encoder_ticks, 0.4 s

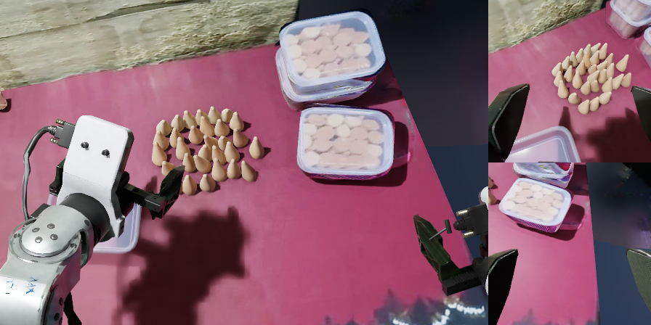R joints -27 -7 -21 -33 -49 69 79, 306 -206 144, 77 23 -60, 29 -96 1, 82. L joints -34 19 3 -21 -13 72 -15, 364 116 119, 76 -33 -56, -37 -93 4, 82. Camera 115 3 746, 37 1 -93, 2 -100 0
1741,1969,1807,1668,1494,2830,2941,82,1658,2268,2082,1813,1896,2867,1878,82

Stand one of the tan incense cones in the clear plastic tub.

1741,1969,1807,1668,1494,2830,2941,82,1575,2279,1993,1905,1639,2857,2149,82
